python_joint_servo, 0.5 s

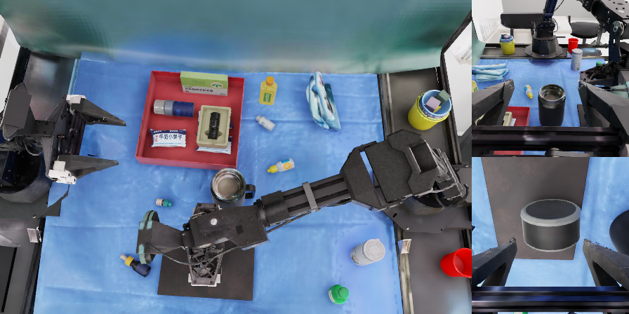R joints 17 37 -24 1 78 18, -164 23 108, 0 1 -100, 100 0 0, 69. L joints -2 -59 69 1 -8 -1, -9 186 301, -3 -100 -6, -100 3 -1, 69. Camera -272 -29 942, 35 0 -94, 3 -100 1
right.servo_j([0.298, 0.639, -0.419, 0.021, 1.367, 0.307])
right.gripper.move(0.069)
left.servo_j([-0.032, -1.034, 1.212, 0.011, -0.140, -0.009])
left.gripper.move(0.069)

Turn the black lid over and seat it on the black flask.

right.servo_j([0.296, 0.680, -0.408, 0.023, 1.331, 0.287])
